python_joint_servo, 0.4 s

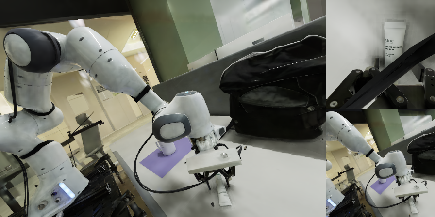R joints -48 50 5 -109 -8 157 -82, 442 -397 15, -2 2 -100, -71 71 2, 59. Camera 191 -698 419, 47 86 -19, 77 -51 -38
arm.servo_j([-0.830, 0.868, 0.091, -1.901, -0.148, 2.732, -1.434])
arm.gripper.move(0.059)

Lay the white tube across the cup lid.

arm.servo_j([-0.814, 0.870, 0.079, -1.902, -0.148, 2.758, -1.427])
arm.gripper.move(0.015)
